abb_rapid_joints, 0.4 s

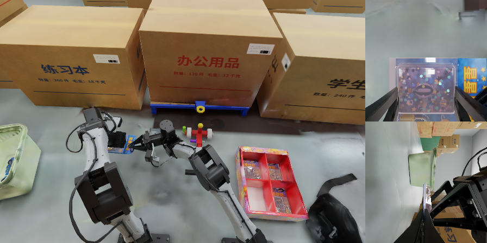R joints 40 149 106 43 -70 -90, 357 302 134, -34 94 0, 0 0 100, 2. L joints 30 100 83 -50 13 29, 373 371 150, 43 0 -90, -3 -100 -1, 67. Camera -57 55 863, 62 2 -79, 5 -100 1
T_ROB_R: MoveAbsJ [39.9,149.3,105.7,43.2,-70.4,-90.4], vmax, fine, tool0;
T_ROB_R: g_MoveTo 1.7;
T_ROB_L: MoveAbsJ [30.0,100.1,82.6,-50.1,12.7,28.8], vmax, fine, tool0;
T_ROB_L: g_MoveTo 67.5;

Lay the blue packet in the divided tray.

T_ROB_R: MoveAbsJ [40.0,149.2,105.6,42.6,-70.4,-90.6], vmax, fine, tool0;
T_ROB_R: g_MoveTo 0.0;
T_ROB_L: MoveAbsJ [28.4,99.2,81.5,-50.5,11.8,27.4], vmax, fine, tool0;
T_ROB_L: g_MoveTo 27.9;
